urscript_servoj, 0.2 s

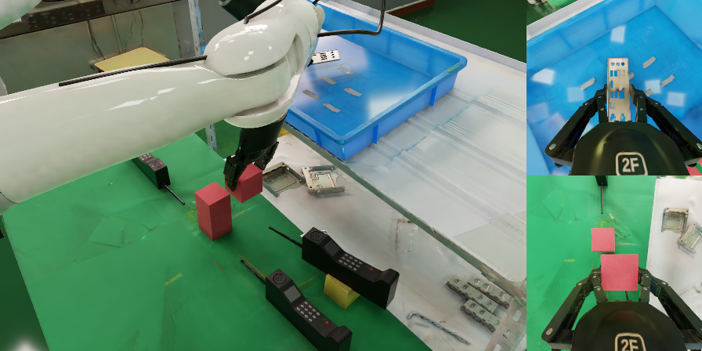R joints 130 -70 -99 53 -62 -79 29, 448 -65 181, -1 35 -94, 100 1 -1, 60. L joints -132 75 82 -37 85 57 -71, 732 39 352, 63 -41 -66, -61 -79 -9, 46. Camera 2 -675 817, 49 59 -64, 77 -64 -1
servoj([2.2690, -1.2249, -1.7225, 0.9273, -1.0816, -1.3739, 0.5144]) # right
rq_move(95) # right
servoj([-2.2973, 1.3073, 1.4240, -0.6449, 1.4913, 0.9984, -1.2307]) # left
rq_move(133) # left

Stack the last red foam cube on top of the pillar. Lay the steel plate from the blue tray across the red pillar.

servoj([2.2708, -1.2243, -1.7209, 0.9260, -1.0805, -1.3728, 0.5140]) # right
rq_move(129) # right
rq_move(164) # left
